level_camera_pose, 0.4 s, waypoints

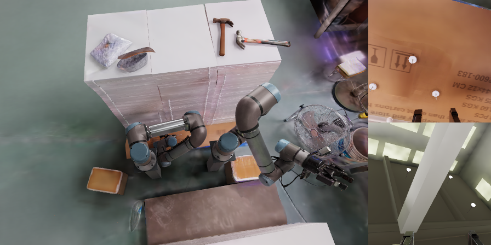R 682 892 92, 59 -47 -66, 81 38 45, 62. L -150 1879 620, -18 89 42, -93 -1 -38, 33. Camera 2097, 0 92 38, 100 0 0
R670723273559453434581538545062 L463970405482589542407499462033

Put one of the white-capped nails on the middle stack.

L460981410474588539416499446032
